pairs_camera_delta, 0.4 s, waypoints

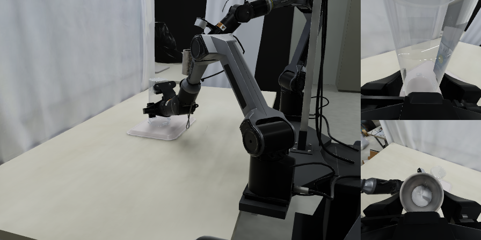R 42 -202 1099, -71 70 11, -18 -33 93, 69. L -81 -43 1217, -42 1 91, 90 -15 41, 75. Camera 425, -1 -95 -32

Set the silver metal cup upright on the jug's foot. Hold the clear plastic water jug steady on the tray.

R: position x=-96 y=-35 z=+47 rotation rx=-0.2 ry=+8.9 rz=+1.7 grip=-25 | L: position x=+0 y=+0 z=+0 rotation rx=-0.1 ry=+0.0 rz=+0.1 grip=-20
